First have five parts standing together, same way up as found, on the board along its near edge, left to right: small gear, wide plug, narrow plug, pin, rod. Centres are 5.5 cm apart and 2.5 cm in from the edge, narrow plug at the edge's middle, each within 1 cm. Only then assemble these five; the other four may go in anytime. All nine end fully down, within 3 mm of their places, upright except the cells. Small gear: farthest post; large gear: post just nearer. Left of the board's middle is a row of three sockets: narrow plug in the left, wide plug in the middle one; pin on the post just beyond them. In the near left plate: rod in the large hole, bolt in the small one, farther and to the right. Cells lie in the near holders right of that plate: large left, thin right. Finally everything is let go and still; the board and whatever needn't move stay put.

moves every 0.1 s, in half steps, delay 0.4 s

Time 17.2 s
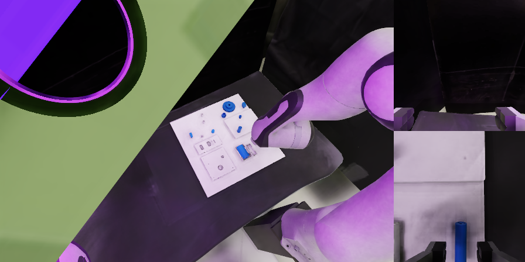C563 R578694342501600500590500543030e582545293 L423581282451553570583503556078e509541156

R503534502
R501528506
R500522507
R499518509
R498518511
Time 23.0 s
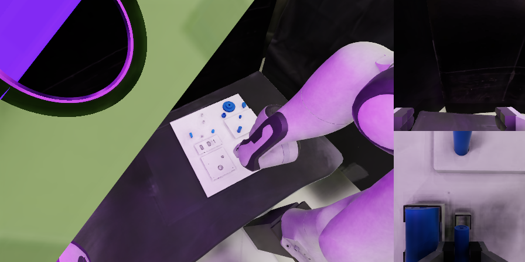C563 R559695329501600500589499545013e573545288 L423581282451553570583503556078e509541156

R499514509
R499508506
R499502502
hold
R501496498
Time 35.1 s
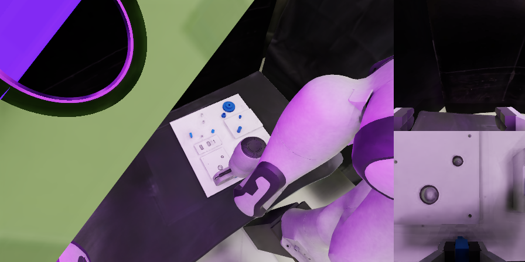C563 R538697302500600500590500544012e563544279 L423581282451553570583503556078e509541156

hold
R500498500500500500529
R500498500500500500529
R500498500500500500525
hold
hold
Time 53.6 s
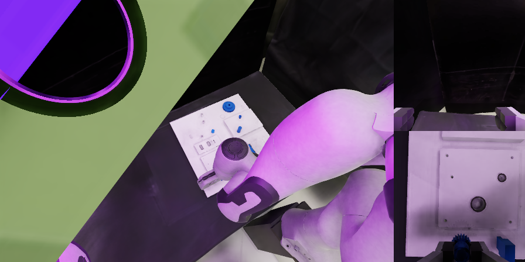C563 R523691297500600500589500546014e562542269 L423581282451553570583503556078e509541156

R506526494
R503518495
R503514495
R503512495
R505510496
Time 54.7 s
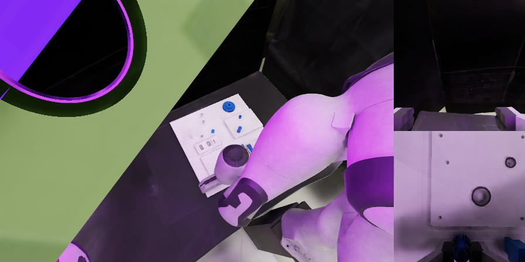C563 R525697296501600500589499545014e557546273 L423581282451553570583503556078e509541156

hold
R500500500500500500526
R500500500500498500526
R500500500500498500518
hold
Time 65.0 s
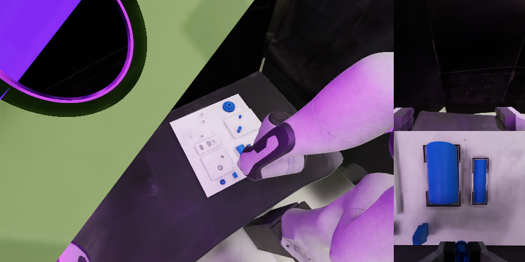C563 R562694313504599488590501544012e573540278 L423581282451553570583503556078e509541156

R499526509
R500520507
R500518507
R501516506
R501516506
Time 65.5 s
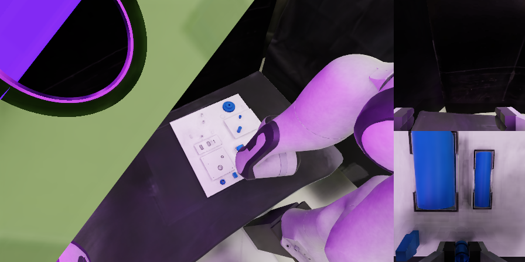C563 R562698313506599487590501544012e569544283 L423581282451553570583503556078e509541156

R501512503
R501508503
hold
hold
hold
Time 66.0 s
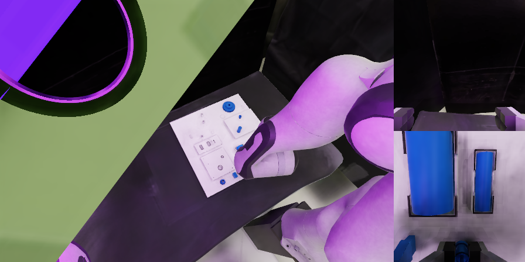C563 R562699314507599487590500544012e568545285 L423581282451553570583503556078e509541156

R500498500500500500526
R500500500500500500526
R500500500500500500523
hold
hold
hold
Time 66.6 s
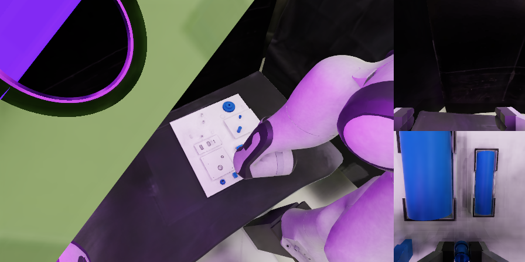C563 R562700314507599487590499544035e567546286 L423581282451553570583503556078e509541156

hold
hold
R501480498
R501464498
R496424502
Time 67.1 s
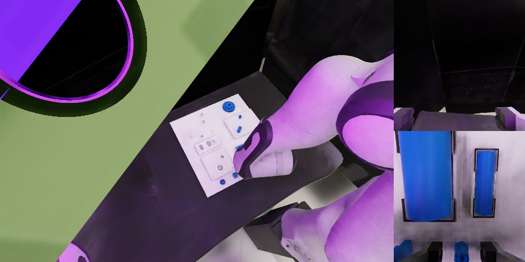C563 R562700314507599487590499544037e568545285 L423581282451553570583503556078e509541156

R490388501
R469370530e651432394
R451364556495504504500e641444414
R441392595495506504500
R440426630496506502500
R446470636495504497500
R449502631493502493500
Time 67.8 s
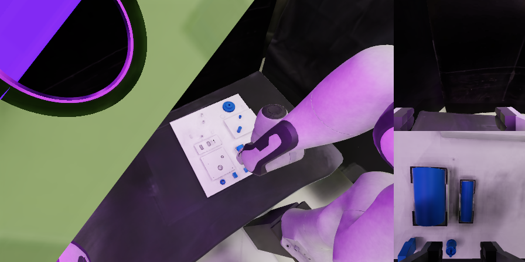C563 R560687322509599488588498547037e574540278 L423581282451553570583503556078e509541156

R459530607492500490500
R468544586492498490500e394554564
R479550553491498492500e413548552
R487548528491498492500
R494538510493498493500
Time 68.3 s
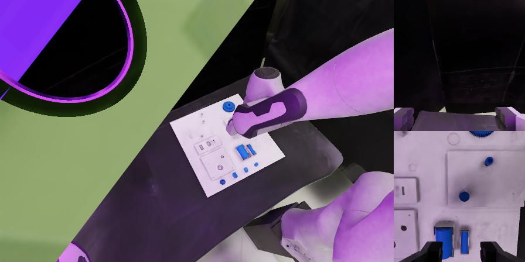C563 R550676346504599488590501544037e576540278 L423581282451553570583503556078e509541156

R494526501493500496500
R494512499
R492502497
R492496497
R492494497
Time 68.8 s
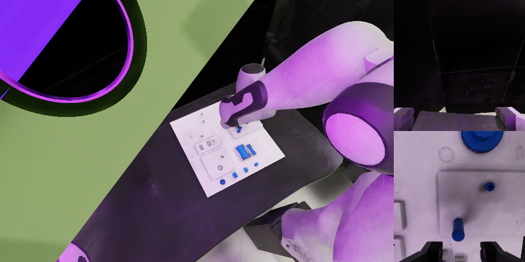C563 R548685353508599486590499545037e565546286 L423581282451553570583503556078e509541156

R493494496
R493496496
R495496497
R498496496
hold
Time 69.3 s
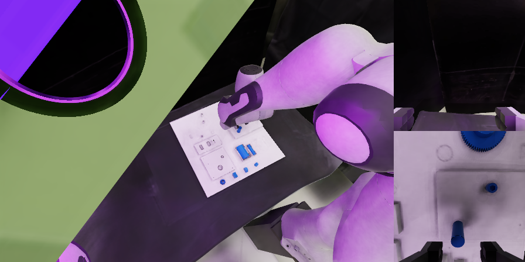C563 R548686354508598485590499544037e563548287 L423581282451553570583503556078e509541156

hold
R504498500
hold
hold
hold
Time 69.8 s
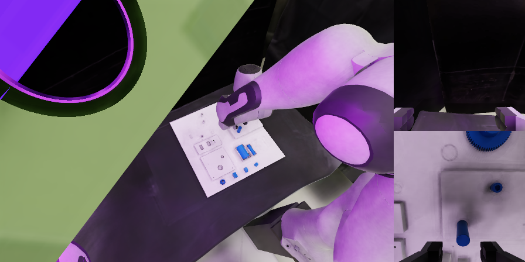C563 R547686353509598484589500545037e563548286 L423581282451553570583503556078e509541156

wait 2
R501514498
R501528498
R501542498
R500552500
R500550504
R500546507
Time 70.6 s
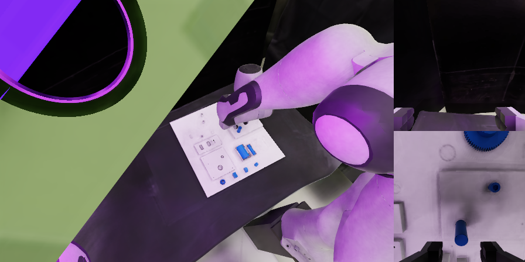C563 R547686353508598483590500544037e562548287 L423581282451553570583503556078e509541156

R500532512
R500522514
R500514514
R499510513
R498510511
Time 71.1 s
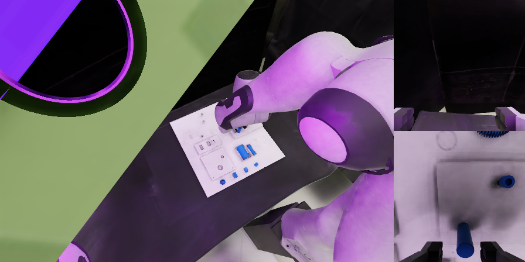C563 R547692351509598482590499544037e559551289 L423581282451553570583503556078e509541156

R498510511
R499510509
R501508506
R501506503
hold
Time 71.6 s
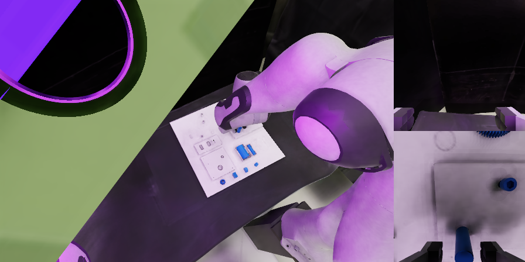C563 R547693352509598483590500544037e558552290 L423581282451553570583503556078e509541156

hold
hold
hold
hold
R500498500500500500471
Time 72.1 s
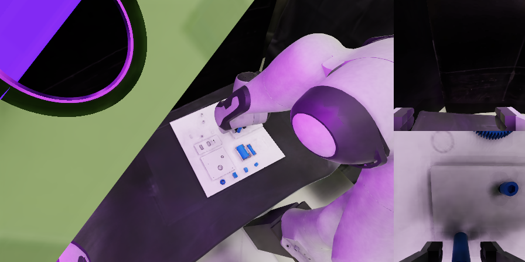C563 R547694353509598484590499544037e558552291 L423581282451553570583503556078e509541156

R500498500500500500471
R500498500500500500486
R500498500500500500494
R500498500500500500494
R500498500500500500494
R501482498
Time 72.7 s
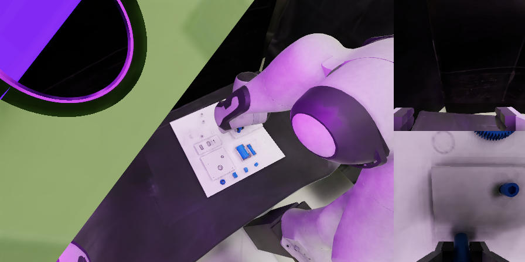C563 R547694353509598484590499544015e558552290 L423581282451553570583503556078e509541156

R501466498
R501430498
R501394498
R527378465
R556376429
R588408378
R606442342
R609478325
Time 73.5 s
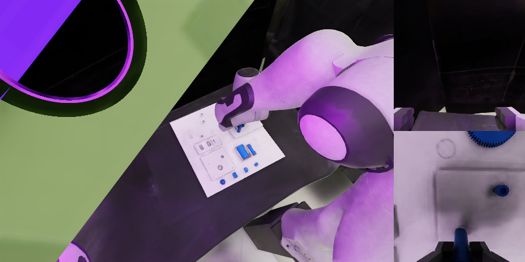C563 R547686355509598485589499546015e564548286 L423581282451553570583503556078e509541156

R605502325499502506490
R583532349500502507490
R565556373502502508490
R540568414
R523574444
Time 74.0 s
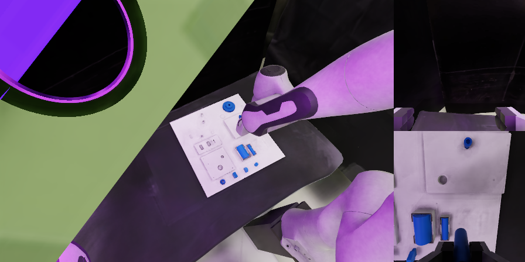C563 R566676336512598483589497546015e583538275 L423581282451553570583503556078e509541156

R513568468
R509564482500496493490
R507556488499496490490
R505546492499496490490
R509536496498496492490
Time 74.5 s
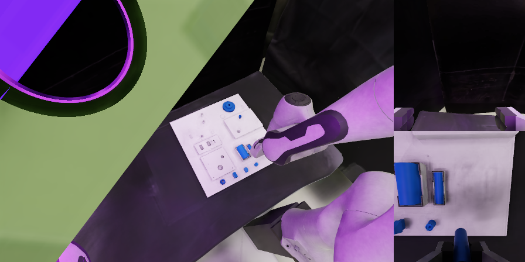C563 R574685321504599484590503543015e588537273 L423581282451553570583503556078e509541156

R510528499497496493490
R508520498
R506514499
R504510498
R505508496
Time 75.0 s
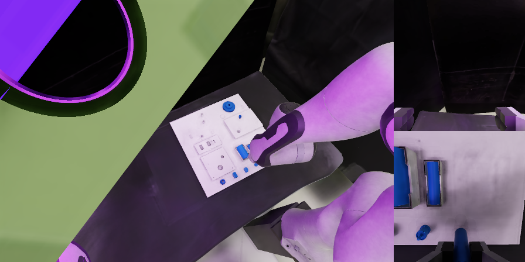C563 R574692320507599485590500544015e576540279 L423581282451553570583503556078e509541156

R505508496
R505508496
R503508495
R502506497
hold
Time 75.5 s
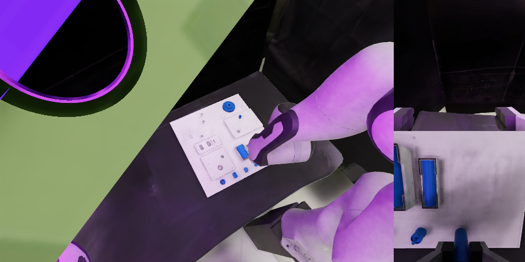C563 R574693320508598484590500544015e574541281 L423581282451553570583503556078e509541156

hold
hold
R500500500500500500523
R500500500500500500523
R500500500500500500520
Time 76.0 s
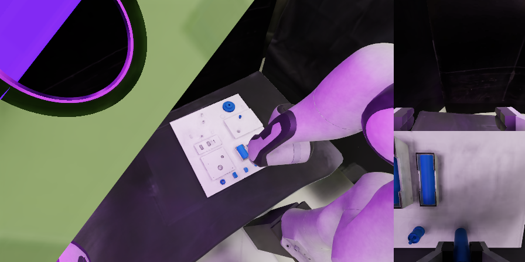C563 R575694320509598484589499545015e573542281 L423581282451553570583503556078e509541156

hold
hold
hold
hold
hold
